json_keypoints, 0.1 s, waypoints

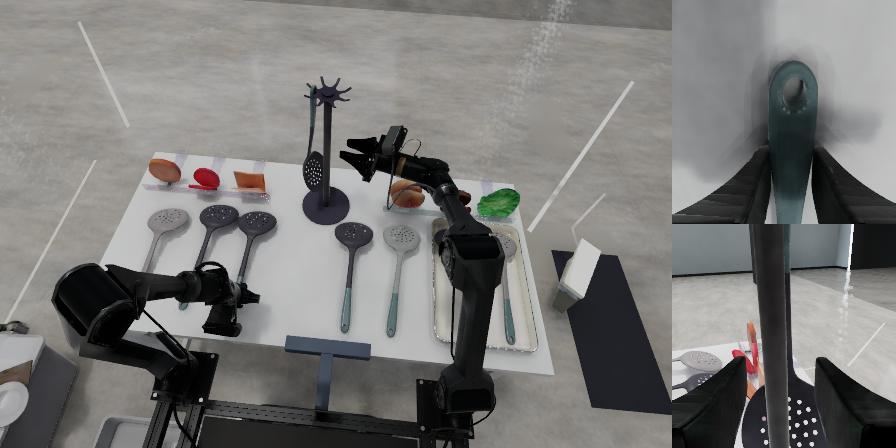R 506 -18 262, 26 96 -1, 96 -26 0, 37. L 187 235 16, 26 9 -96, 2 99 10, 22. Camera -133 -40 913, 54 4 -84, 11 -99 3
{"right": {"points": [474.2, -133.4, 263.1, 478.4, -10.1, 261.9, 533.6, -25.2, 262.0]}, "left": {"points": [154.9, 223.6, 131.0, 187.0, 255.8, 18.0, 186.3, 213.9, 13.7]}}

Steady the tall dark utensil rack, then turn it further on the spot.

{"right": {"points": [474.5, -131.4, 263.7, 478.2, -7.9, 262.1, 534.5, -23.4, 263.1]}, "left": {"points": [154.6, 223.0, 132.7, 186.7, 243.0, 18.4, 186.3, 223.1, 16.6]}}
